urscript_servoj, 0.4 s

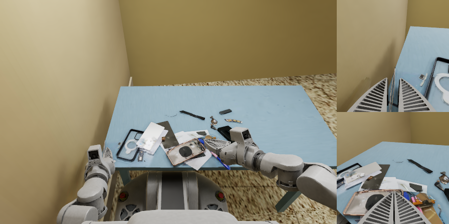R joints -120 -67 13 -136 69 -27 -3, 476 -139 81, 68 54 -50, 54 -83 -15, 0. L joints 120 7 -1 -144 -19 47 24, 477 292 18, 85 18 -50, 21 -98 0, 20. Camera -58 16 795, 70 0 -71, 0 -100 0
servoj([-2.0869, -1.1609, 0.2190, -2.3684, 1.2126, -0.4736, -0.0571]) # right
rq_move(255) # right
servoj([2.0858, 0.1178, -0.0231, -2.5148, -0.3321, 0.8220, 0.4229]) # left
rq_move(212) # left

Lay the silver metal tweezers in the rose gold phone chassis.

servoj([2.0882, 0.1227, -0.0276, -2.5131, -0.3340, 0.8177, 0.4128]) # left
rq_move(233) # left
